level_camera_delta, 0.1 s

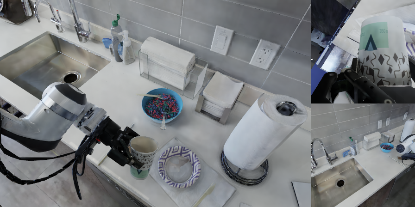R -39 592 254, 79 44 -43, 18 50 85, 77. Camera 724, 0 78 62, 100 0 0

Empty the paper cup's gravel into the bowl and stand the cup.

R532513474492498503501
